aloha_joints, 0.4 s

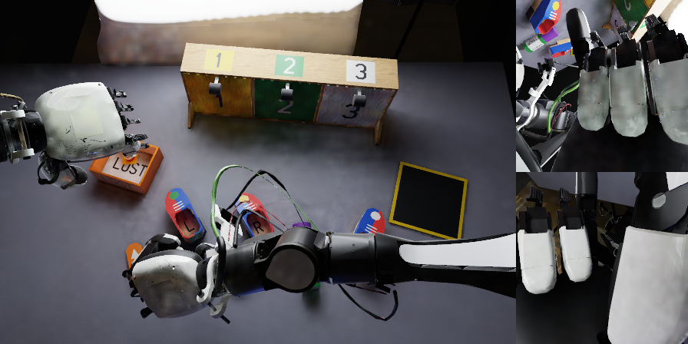R joints -20 -96 55 -140 16 14, 301 173 91, 6 8 -99, 36 -93 -5, 46, tips 39 106 69, 43 36 75, 22 73 5, 37 71 -9, 48 71 -25. L joints -2 -33 68 124 -53 -31, 421 275 194, -36 -23 -90, 54 -84 0, 56, tips 43 -113 72, 43 -31 76, 22 -72 11, 34 -72 -3, 47 -70 -18. Camera 173 51 726, 40 1 -92, 2 -100 0
[-0.032, -0.579, 1.193, 2.158, -0.925, -0.536, 0.60, 0.043, -0.113, 0.072, 0.043, -0.031, 0.076, 0.022, -0.072, 0.011, 0.034, -0.072, -0.003, 0.047, -0.070, -0.018, -0.345, -1.673, 0.961, -2.448, 0.287, 0.249, 0.50, 0.039, 0.106, 0.069, 0.043, 0.036, 0.075, 0.022, 0.073, 0.005, 0.037, 0.071, -0.009, 0.048, 0.071, -0.025]

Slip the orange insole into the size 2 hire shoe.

[-0.033, -0.578, 1.193, 2.159, -0.925, -0.537, 0.67, 0.043, -0.113, 0.072, 0.043, -0.032, 0.076, 0.022, -0.072, 0.011, 0.034, -0.072, -0.003, 0.047, -0.070, -0.018, -0.383, -1.928, 1.165, -2.552, 0.242, 0.327, 0.48, 0.039, 0.107, 0.069, 0.043, 0.035, 0.075, 0.022, 0.073, 0.005, 0.037, 0.071, -0.009, 0.048, 0.071, -0.025]
